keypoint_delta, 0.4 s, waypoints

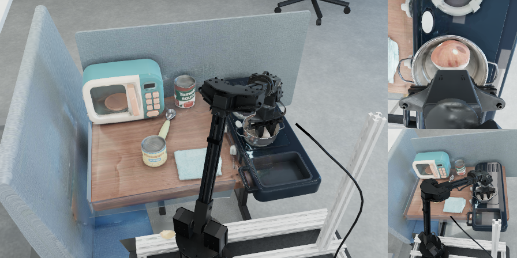R 186 685 734, 0 100 0, 95 0 31, 15. Camera 763, 0 67 74, 100 0 0

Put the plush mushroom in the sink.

R500500500506500502494500498
